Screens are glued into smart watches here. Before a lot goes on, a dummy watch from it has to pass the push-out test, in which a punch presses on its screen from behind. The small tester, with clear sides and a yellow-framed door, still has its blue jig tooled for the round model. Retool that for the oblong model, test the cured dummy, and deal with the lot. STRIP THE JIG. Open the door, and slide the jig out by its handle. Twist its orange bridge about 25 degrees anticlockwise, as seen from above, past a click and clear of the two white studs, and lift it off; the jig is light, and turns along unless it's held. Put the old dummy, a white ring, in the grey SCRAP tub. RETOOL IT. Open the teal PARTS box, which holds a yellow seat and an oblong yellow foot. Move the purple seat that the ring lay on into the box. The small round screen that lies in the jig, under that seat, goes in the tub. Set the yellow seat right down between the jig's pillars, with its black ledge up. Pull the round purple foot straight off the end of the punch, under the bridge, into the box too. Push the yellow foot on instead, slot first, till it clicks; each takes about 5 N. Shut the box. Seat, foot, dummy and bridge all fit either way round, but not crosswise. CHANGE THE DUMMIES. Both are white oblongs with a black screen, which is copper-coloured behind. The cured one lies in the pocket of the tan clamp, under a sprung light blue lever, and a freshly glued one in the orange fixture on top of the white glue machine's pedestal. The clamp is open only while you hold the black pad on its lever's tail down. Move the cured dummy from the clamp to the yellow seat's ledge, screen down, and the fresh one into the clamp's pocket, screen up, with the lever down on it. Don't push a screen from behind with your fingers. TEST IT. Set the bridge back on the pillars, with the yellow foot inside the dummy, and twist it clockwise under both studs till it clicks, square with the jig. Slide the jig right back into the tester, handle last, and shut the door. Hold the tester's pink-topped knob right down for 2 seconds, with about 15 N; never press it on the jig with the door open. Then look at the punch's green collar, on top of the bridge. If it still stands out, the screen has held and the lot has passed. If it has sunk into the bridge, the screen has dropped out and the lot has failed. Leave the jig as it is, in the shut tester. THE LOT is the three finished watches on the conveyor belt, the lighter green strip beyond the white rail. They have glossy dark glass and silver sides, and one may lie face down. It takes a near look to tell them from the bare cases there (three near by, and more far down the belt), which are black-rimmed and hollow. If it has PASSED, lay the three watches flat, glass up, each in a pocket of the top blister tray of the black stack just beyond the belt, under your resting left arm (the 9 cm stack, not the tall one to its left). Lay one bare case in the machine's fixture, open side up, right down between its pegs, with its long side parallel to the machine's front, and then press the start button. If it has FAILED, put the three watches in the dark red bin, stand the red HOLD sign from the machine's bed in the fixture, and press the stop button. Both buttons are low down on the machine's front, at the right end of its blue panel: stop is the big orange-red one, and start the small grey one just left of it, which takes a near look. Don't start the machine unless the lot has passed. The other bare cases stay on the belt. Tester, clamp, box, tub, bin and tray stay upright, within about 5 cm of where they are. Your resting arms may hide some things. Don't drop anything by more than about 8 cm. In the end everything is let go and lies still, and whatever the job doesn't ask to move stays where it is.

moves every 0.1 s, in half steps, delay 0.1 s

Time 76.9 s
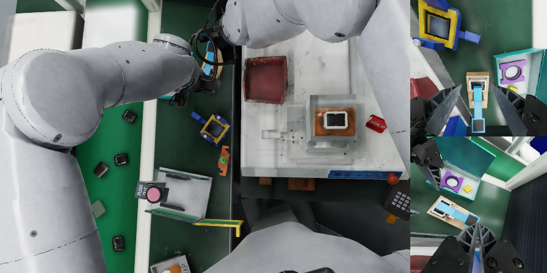C576 R460695337452584527491465593000e519574293 L452705313505599515406500534057e435575266

R499514497 L504510515
R499526497 L505522525
R502540501 L505534516
R503546508 L503540504
R504546506 L501530498
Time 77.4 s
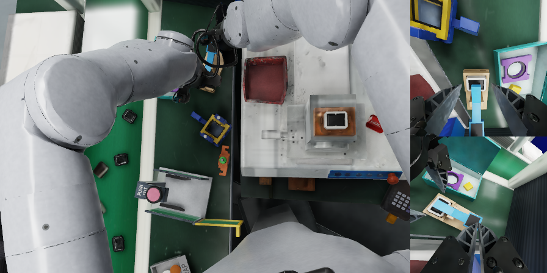C576 R460701338452584527491465593000e518580293 L452711316505599515406500534057e437580266

R504546502 L501516498
R502536496 L501504503500500500460
R501528494 L502502501500500500460
R499518493 L502500501500500500460
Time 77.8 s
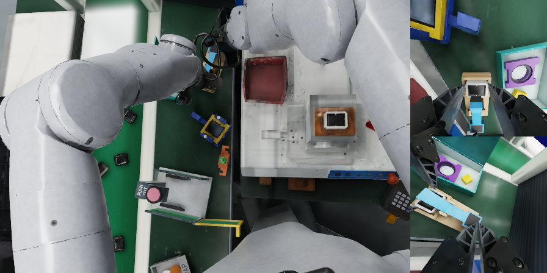C576 R460707339452583527491465593000e518586292 L452713316505599515406500534041e437583266

R499510493 L502500501500500500460
R499506493 L502500501500500500460
R499506493 L502500501500500500460
R499506493
R499504493
R499504493
R499504493
R499504493
R499504493
R499504493
R499504493
R499504493
R499504493 L500492500
R499504493 L499484497
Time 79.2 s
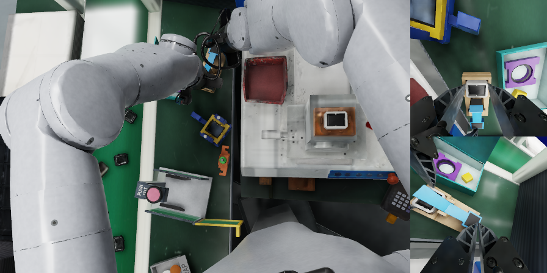C576 R460708339452583527491465593000e518588292 L452713316505599514406500533041e437581266

R499504493 L488480470
R499504493 L477480444
R499504493 L485438432496496482490
R499504493 L499394435493492461490
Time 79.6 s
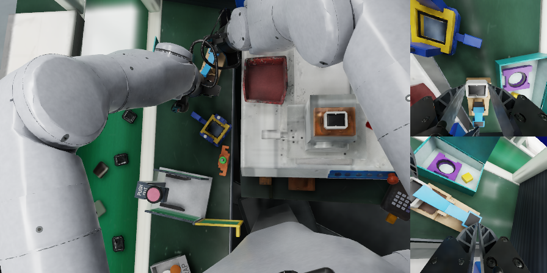C576 R460708340452583527491465593000e518587292 L452706306511599513406506533041e430573263

R500488491 L507378436492486440490
R498474490 L514386427490484426490
R496454485 L513392421488480420490
R495442479 L513392421486480421490e405488421
